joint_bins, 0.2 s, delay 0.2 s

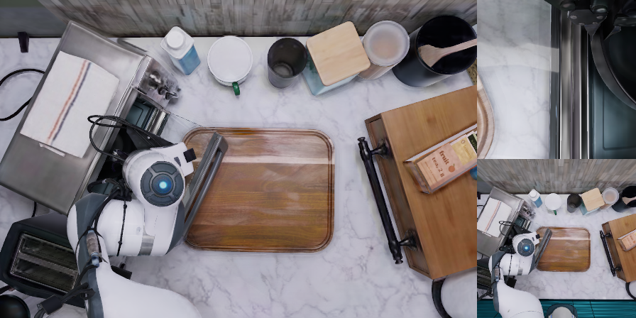R joints 17 17 8 -128 36 157 18, 545 296 82, 17 37 -91, 40 82 41, 4. Camera 510 37 1058, 4 0 -100, 0 -100 0

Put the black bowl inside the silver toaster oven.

128 128 128 128 127 128 128 9
